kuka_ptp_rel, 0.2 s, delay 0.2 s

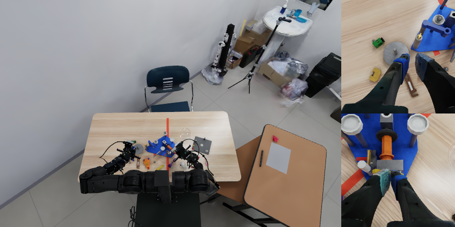R joints 1 28 -28 88 19 18 -24, 299 -65 86, 55 52 -65, 69 -72 1, 0. L joints 0 -93 43 120 -76 12 -2, 271 219 206, 72 -28 -64, -36 -93 0, 9. Camera -172 -30 1359, 53 0 -85, -1 -100 -1

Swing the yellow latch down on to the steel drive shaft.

R: PTP_REL {A1 -0.20, A2 -0.59, A3 -0.56, A4 -0.82, A5 -0.85, A6 -0.44, A7 1.01}
L: PTP_REL {A1 -0.03, A2 0.19, A3 -0.06, A4 0.33, A5 -0.04, A6 0.33, A7 0.23}
L: GRIP(9.5)
